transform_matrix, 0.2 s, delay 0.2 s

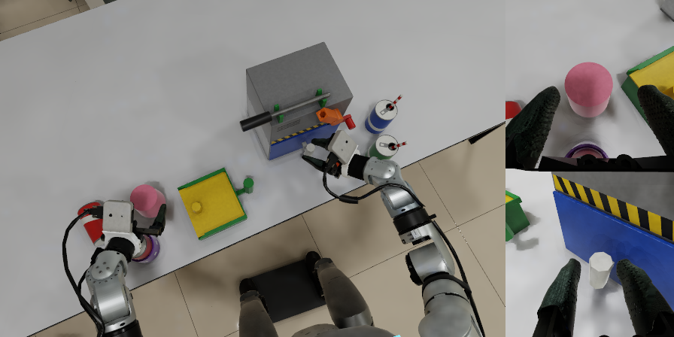R 403 -139 74, 70 59 -42, 64 -76 0, 34. L 387 249 117, 71 -33 -62, -41 -91 1, 74. Camera 175 81 869, 28 -10 -96, -33 -94 0
right matrix: 0.317 0.645 0.695 0.403 0.268 -0.764 0.586 -0.139 0.910 0.001 -0.416 0.074; gripper: 0.034
left matrix: 0.569 -0.410 0.713 0.387 -0.249 -0.912 -0.325 0.249 0.784 0.007 -0.621 0.117; gripper: 0.074

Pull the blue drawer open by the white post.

right matrix: 0.318 0.646 0.694 0.405 0.269 -0.764 0.587 -0.137 0.909 0.000 -0.417 0.071; gripper: 0.035
left matrix: 0.569 -0.408 0.714 0.387 -0.248 -0.913 -0.324 0.249 0.784 0.007 -0.620 0.117
